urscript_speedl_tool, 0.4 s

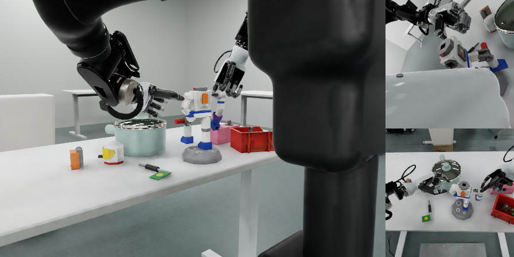R 83 58 918, -57 39 -72, -36 67 65, 26, tips -67 134 179, -67 174 195, -65 125 142, -84 131 131, -103 137 119. L -41 65 850, 88 -2 48, -48 1 88, 43, tips 38 108 195, 41 182 210, 45 124 155, 66 127 146, 87 134 139. Camera 254, 0 18 98, 100 0 0

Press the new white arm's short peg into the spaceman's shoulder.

speedl(in_tool([0.000, 0.000, 0.000, 0.00, 0.00, 0.00]), a=5) # right
rq_move(255) # right
set_thumb([0.000, 0.000, 0.000]) # right
set_index([0.000, 0.000, 0.000]) # right
set_middle([0.000, 0.000, 0.000]) # right
set_ring([0.000, 0.000, 0.000]) # right
set_little([0.000, 0.000, 0.000]) # right
speedl(in_tool([0.001, 0.001, 0.060, 0.00, 0.00, 0.00]), a=5) # left
rq_move(122) # left
set_thumb([0.000, 0.000, 0.000]) # left
set_index([0.000, 0.000, 0.000]) # left
set_middle([0.000, 0.000, 0.000]) # left
set_ring([0.000, 0.000, 0.000]) # left
set_little([0.000, 0.000, 0.000]) # left
